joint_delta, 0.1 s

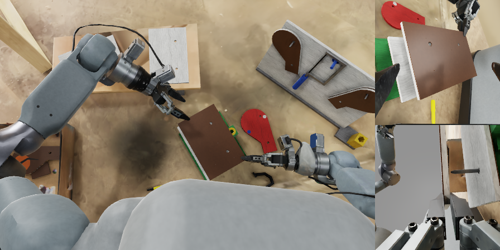R joints -51 47 -35 53 74 -31 -84, 223 -120 172, -3 100 0, 0 0 -100, 8. L joints 39 -47 13 -81 -28 43 75, 335 66 248, -28 -81 -51, -69 -20 70, 100. Camera 103 41 1190, 20 2 -98, 11 -99 0

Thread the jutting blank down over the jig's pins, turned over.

R517511467478516515491492 L500500500500500500500501
